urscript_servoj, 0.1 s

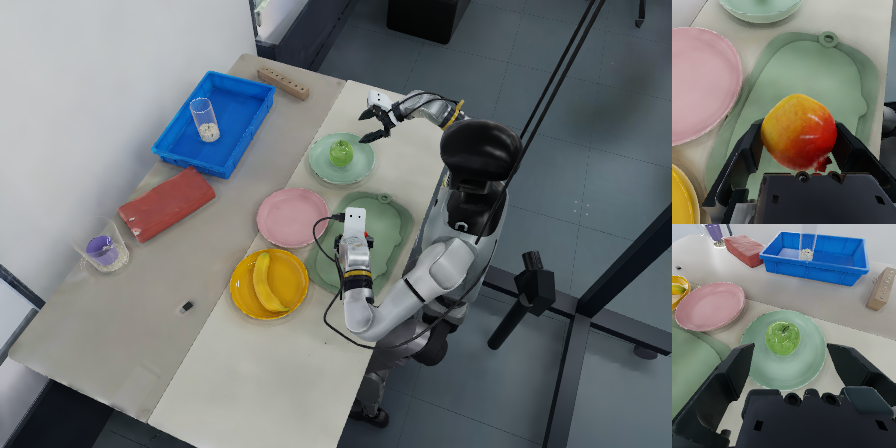R joints -13 -58 -18 -5 32 52 42, 332 -278 128, 75 33 -57, 38 -92 -2, 81. L joints -42 51 -49 -28 -53 52 -12, 234 8 54, 20 -64 -74, -95 -31 1, 61. Camera 11 642 1147, 22 -50 -84, -92 -40 0
servoj([-0.2282, -1.0178, -0.3151, -0.0828, 0.5543, 0.9135, 0.7305]) # right
rq_move(3) # right
servoj([-0.7413, 0.8971, -0.8601, -0.4894, -0.9245, 0.9003, -0.2157]) # left
rq_move(65) # left

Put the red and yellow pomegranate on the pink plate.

servoj([-0.2270, -1.0198, -0.3129, -0.0801, 0.5532, 0.9098, 0.7348]) # right
rq_move(0) # right
servoj([-0.7754, 0.9020, -0.8170, -0.4991, -0.9856, 0.9445, -0.2143]) # left
rq_move(153) # left
